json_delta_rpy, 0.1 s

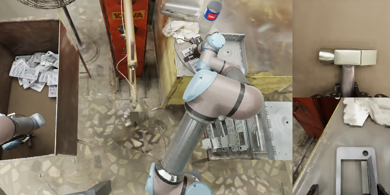R 722 -472 37, 25 8 -97, 33 -94 0, 87. L 446 616 -193, -12 -2 -99, 20 -98 -1, 22. Camera 179 -32 1147, 28 -10 -95, -17 -98 5

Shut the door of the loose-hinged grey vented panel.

{"right": {"position": {"x": -1.7, "y": 4.8, "z": -2.0}}, "left": {"rotation": {"roll": -0.4, "pitch": 0.0, "yaw": 0.0}, "grip": 0.00}}
